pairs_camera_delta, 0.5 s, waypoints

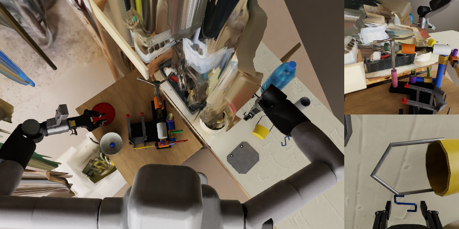R 360 -7 1274, -9 23 97, -66 72 -23, 53. L -284 13 1126, 88 -18 43, 32 90 -28, 19. Camera 1223, 1 -30 -95

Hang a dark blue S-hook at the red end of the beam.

R: position x=+1 y=+0 z=+0 rotation rx=+0.1 ry=-0.2 rz=+0.1 grip=-53 | L: position x=+0 y=+0 z=+0 grip=-1
